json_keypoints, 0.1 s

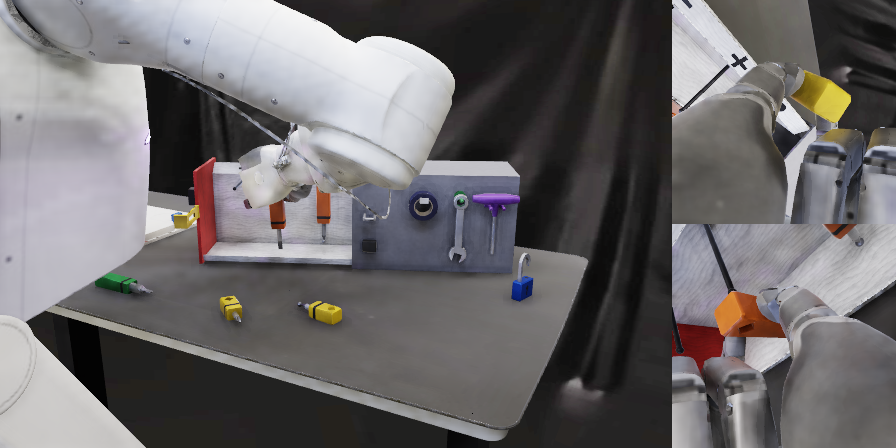R 446 -101 127, 85 38 -37, 41 -91 0, 21, tips -42 -85 195, -40 -113 194, -23 -77 97, -3 -80 91, 15 -86 82. L 545 -71 268, 64 35 -68, 54 -84 7, 22, tips -41 84 196, -41 114 196, -20 77 100, 0 78 93, 19 82 85. Camera -416 -695 397, 84 46 -29, 48 -87 0
{"right": {"points": [344.2, -147.3, 171.4, 437.5, -82.5, 127.4, 454.4, -120.0, 127.3], "thumb": [-41.9, -85.1, 194.7], "index": [-39.5, -112.7, 194.1], "middle": [-23.0, -77.4, 97.4], "ring": [-2.8, -79.7, 90.9], "little": [15.0, -86.4, 81.6]}, "left": {"points": [468.3, -113.1, 349.6, 556.3, -88.3, 269.1, 533.9, -53.1, 266.3], "thumb": [-41.1, 83.6, 195.8], "index": [-40.6, 113.6, 196.2], "middle": [-20.3, 76.6, 99.8], "ring": [0.1, 78.4, 93.4], "little": [19.3, 82.4, 85.1]}}

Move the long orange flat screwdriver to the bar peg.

{"right": {"points": [340.0, -149.6, 171.5, 437.8, -94.7, 127.6, 446.0, -113.0, 127.6], "middle": [-22.9, -77.3, 97.5], "little": [14.9, -86.5, 81.5]}, "left": {"points": [468.2, -113.0, 349.4, 550.3, -79.1, 268.2, 539.6, -62.2, 266.9], "thumb": [-41.1, 83.5, 195.9], "index": [-40.5, 113.5, 196.1]}}
